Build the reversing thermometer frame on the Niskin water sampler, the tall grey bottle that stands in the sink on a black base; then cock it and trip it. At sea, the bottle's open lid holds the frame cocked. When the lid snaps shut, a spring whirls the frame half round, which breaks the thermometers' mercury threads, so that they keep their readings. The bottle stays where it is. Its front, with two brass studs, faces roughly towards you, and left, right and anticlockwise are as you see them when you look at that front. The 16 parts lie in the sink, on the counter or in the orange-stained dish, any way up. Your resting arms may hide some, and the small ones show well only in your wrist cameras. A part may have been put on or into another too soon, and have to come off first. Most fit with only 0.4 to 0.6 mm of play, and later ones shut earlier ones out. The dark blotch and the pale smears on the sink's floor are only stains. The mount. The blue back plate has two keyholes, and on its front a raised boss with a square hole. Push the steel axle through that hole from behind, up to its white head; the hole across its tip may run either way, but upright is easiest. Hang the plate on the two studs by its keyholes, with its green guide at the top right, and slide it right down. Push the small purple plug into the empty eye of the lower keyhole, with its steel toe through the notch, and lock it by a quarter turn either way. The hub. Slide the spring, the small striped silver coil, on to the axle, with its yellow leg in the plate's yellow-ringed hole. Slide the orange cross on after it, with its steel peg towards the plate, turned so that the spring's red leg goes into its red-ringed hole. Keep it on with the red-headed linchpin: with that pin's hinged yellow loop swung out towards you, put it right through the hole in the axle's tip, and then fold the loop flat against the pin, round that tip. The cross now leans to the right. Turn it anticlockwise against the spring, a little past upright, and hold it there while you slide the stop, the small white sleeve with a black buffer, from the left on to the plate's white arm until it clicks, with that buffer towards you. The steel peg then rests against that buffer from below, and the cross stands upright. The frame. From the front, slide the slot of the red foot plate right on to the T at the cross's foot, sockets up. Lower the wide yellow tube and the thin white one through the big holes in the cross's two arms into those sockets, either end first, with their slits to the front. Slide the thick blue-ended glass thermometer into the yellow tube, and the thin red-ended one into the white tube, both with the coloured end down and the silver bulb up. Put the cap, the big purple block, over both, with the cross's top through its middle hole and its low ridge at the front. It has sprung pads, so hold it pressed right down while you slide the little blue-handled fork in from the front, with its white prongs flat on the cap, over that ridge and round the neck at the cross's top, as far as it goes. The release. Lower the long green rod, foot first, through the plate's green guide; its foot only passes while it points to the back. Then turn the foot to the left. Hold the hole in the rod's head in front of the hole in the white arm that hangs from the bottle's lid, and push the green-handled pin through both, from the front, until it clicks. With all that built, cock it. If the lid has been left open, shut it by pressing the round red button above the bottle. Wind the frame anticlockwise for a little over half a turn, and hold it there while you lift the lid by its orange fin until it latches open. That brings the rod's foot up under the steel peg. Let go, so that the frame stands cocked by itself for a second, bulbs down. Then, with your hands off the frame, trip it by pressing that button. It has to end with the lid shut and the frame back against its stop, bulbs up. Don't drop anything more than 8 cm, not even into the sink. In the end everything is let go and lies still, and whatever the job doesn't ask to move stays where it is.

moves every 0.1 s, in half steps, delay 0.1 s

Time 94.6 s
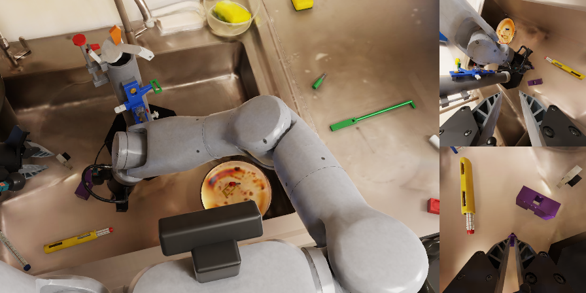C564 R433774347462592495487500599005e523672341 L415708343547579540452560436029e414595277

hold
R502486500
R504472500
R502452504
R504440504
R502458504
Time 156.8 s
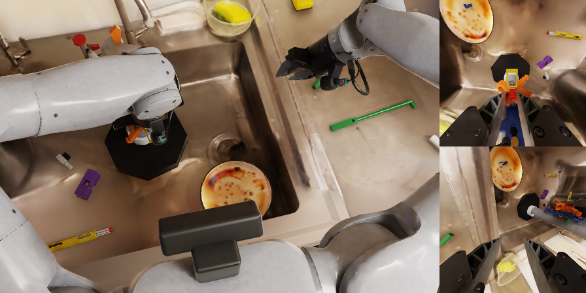C564 R535708393440579510421443478037e603628321 L461714369484595526410497457018e418616308

hold
hold
L505498488504500500500
L512496479508500503500
L514496477508502505500
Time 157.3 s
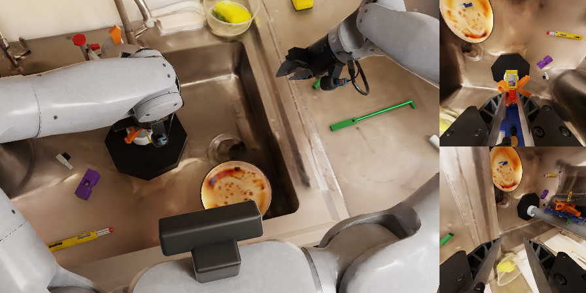C564 R535708393440579510421443478037e603628321 L461714367483594529410497456018e419615308

L509494485517500508500
L509494489525500510500
L509498485527502512493
L509500487527500514493
L509500487527500514495
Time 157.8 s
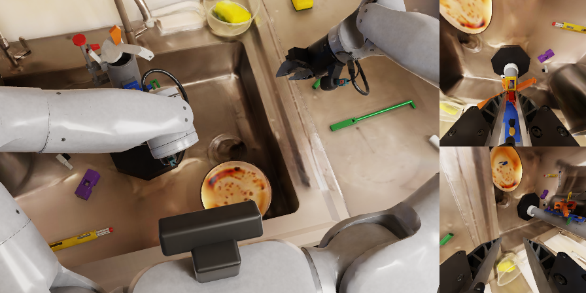C564 R535708393440579510421443478037e603628321 L463712364474584548412499453012e423613309

L509498487527500514500
L507500485525500514500
L507500487527502514500
L505510490515502509500
L505522494
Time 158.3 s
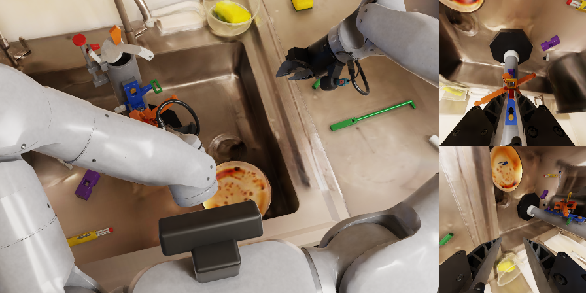C564 R535708393440579510421443478037e603628321 L464712362465568565412500452011e435611313

L500522500
L500522502
L502514502
L502512504e491516507
L501512506e489518507
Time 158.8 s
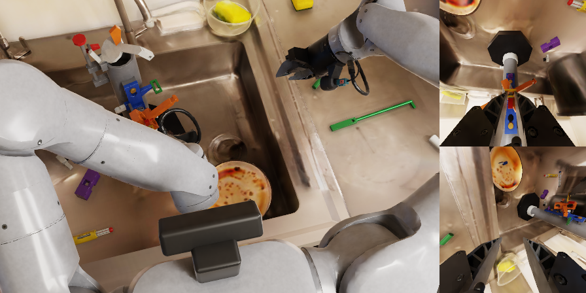C564 R535708393440579510421443478037e603628321 L464716363465567565412499453011e437614316

L500514504
L497512506
L495510508
L497508508
L499506506
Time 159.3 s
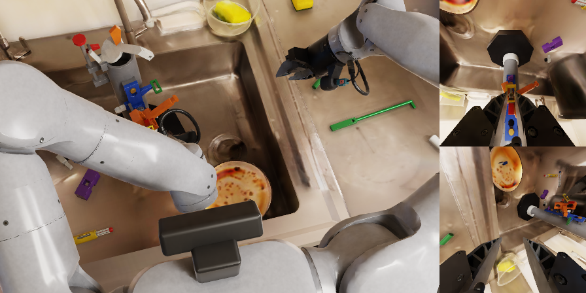C564 R535708393440579510421443478037e603628321 L463718364464568565412499452011e436617317

L499506506
L497506508e484514503
L497506508e482516502
L497506506
L499504506
